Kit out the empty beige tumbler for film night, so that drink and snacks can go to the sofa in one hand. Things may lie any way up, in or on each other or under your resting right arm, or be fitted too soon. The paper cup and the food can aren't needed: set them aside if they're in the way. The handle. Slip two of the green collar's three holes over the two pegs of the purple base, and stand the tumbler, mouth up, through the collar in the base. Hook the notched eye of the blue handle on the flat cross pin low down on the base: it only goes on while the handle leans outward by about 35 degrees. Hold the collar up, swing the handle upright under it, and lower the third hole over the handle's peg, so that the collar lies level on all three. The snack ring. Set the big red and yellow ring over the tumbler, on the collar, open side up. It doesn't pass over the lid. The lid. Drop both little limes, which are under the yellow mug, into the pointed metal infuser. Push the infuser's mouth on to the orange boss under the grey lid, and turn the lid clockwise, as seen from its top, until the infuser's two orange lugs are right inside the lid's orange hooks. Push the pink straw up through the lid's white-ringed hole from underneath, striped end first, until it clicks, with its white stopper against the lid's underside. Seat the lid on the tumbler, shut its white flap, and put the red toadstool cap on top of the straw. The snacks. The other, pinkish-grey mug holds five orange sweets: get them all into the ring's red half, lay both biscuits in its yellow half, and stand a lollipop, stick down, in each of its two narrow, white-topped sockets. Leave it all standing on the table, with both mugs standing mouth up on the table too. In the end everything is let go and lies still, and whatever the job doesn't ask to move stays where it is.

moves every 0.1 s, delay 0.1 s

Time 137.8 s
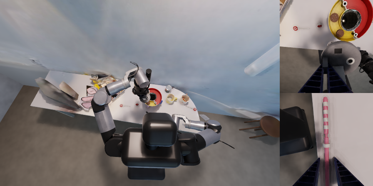C566 R553816300473596505521500598033e624720277 L498728344501600499600499496010e442665316

hold
R500500500500500500467 L499516494497500488491
R499500500500500500467 L498533489493499476490
R499500500500500500481 L493542485490499473491
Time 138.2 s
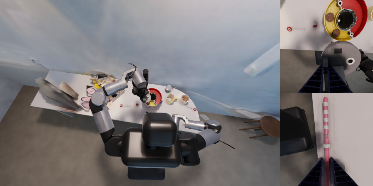C566 R553816300473596505521501598019e624720277 L499730344508600499600492496010e439666316

R500500500500500500492 L497540484490500473491
R500500500500500501492 L497539484490499472491
R499500500500500501492 L496540484490498472491
R500481500 L495540484490498472491
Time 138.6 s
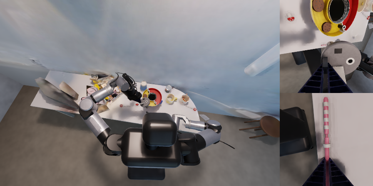C566 R553816300472596506521500598008e625718277 L497749338551585485586448500010e416685308

R500461500 L496539485490498472491
R497447504500499504492 L495540488490497472491
R495444505499499507492 L496540488489498472491e503565482
R493444513497500512492 L497524492493498484491e505542489
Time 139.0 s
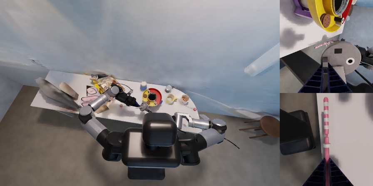C566 R553804299470595504522503598008e628711278 L497763333578559477561421507010e408702300

R490445518495500516492 L499507499497498496491
R488453534495501518492 L501495502
R484460544495501520492 L501497500
R482473550494502521492e494518509 L501498499
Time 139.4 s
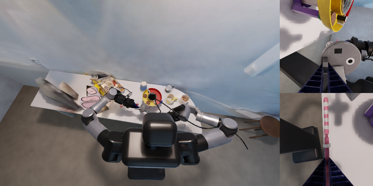C566 R548780307447585494518518597008e632695277 L496769331585547475551415513010e409713298

R480484549493502522492e488537514 L501498499
R477498529495502514492 L501498499
R476508513498502504492 L501498499
R482505502 L501498499
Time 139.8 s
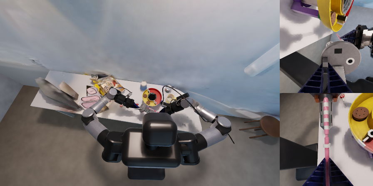C566 R539775322429569490515528595008e628704281 L496769331585547475551415513010e409713298

R493501501
R499499501
R499499500
hold
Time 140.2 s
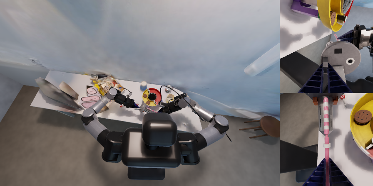C566 R536776322428569490514528595009e627706284 L496769331585547475551415513010e409713298

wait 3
R497498500
R496497500
R495496500
R495496500
R495496500500499501492
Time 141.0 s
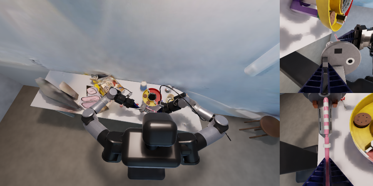C566 R535775323428569490514528595009e626706284 L496769331585546474551415513010e409713298

R495497500
R495497501
R495497502
R495497502
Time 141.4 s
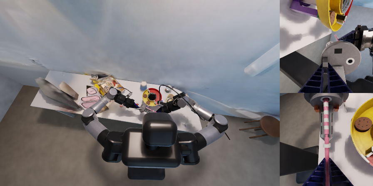C566 R533774323428568490513529595009e626706285 L496769331585546474551415513010e409713298

R495498501
R497499500
hold
hold
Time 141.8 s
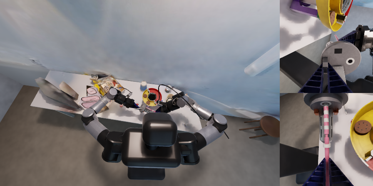C566 R532773324428568490514529595009e625707286 L496769331585546474551415513010e409713298

hold
R493496502
R486493504
R483491505
R483490505
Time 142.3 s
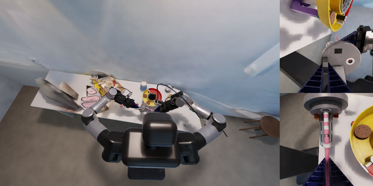C566 R528771325428569490514529595008e623707289 L496769331585546474551415513010e409713298

R483490505
R484490505
R484491505
R485491505
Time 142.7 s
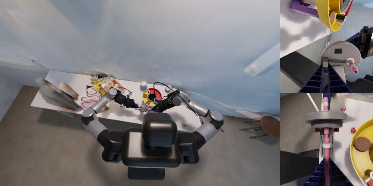C566 R521768326428569489513529595008e620707293 L496768331585546474551415513010e409713298

R488493504
R492495503
R494497502
R494497502
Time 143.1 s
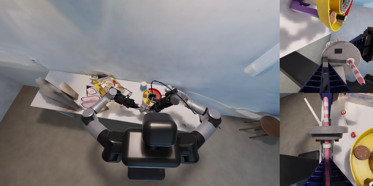C566 R517765328428569489513529595009e617707296 L496768331585546474551415513010e409713298

R493496503
R493496503
R497498502
R498499501
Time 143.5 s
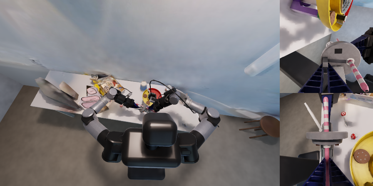C566 R515764328428569489513529595009e616707298 L496769331585547474551415513010e409713298

R498499501
R498498501
R498498501
R498499501
R498499501
R498498501
R498498501501501501540
R498499501501501501540
R500500500500500500540
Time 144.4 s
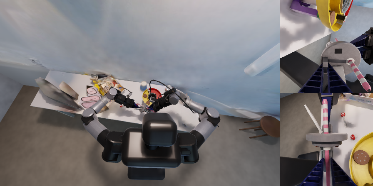C566 R514764329428568490514528595026e616707298 L496769331585546474551415513010e409713298

R501500500500500500540
R501500500500500500540
R500500500500500500539
R500500501500500500522
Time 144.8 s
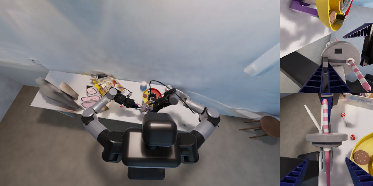C566 R514764329428569490514528595087e616707298 L496769331585546474551415513010e409713298

R500500500500500500509
hold
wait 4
R515487503500501500500
R529474506501502500500
